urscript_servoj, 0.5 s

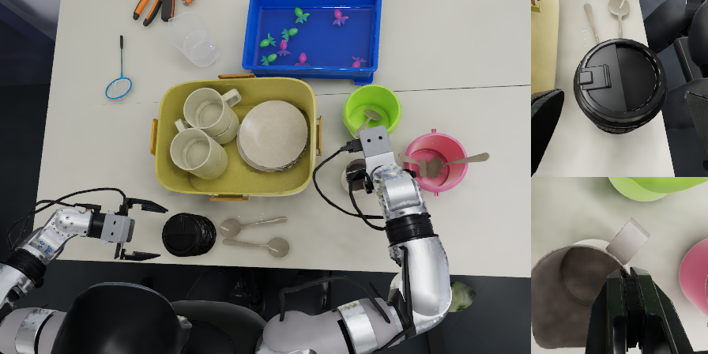R joints -48 -75 40 9 80 60 -1, 294 -274 85, 35 9 -93, 25 -97 0, 6. L joints -19 94 -44 -11 -42 -25 -57, 159 158 136, -10 -77 -62, -99 12 1, 83. Camera 149 -200 874, 16 18 -97, 1 -98 -18
servoj([-0.8362, -1.3168, 0.7060, 0.1489, 1.3897, 1.0489, -0.0150]) # right
rq_move(236) # right
servoj([-0.3392, 1.6423, -0.7717, -0.1857, -0.7361, -0.4355, -1.0019]) # left
rq_move(1) # left

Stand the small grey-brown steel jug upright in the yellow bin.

servoj([-0.9999, -1.5250, 0.6621, 0.0294, 1.4150, 1.2042, 0.2808]) # right
rq_move(255) # right
rq_move(0) # left
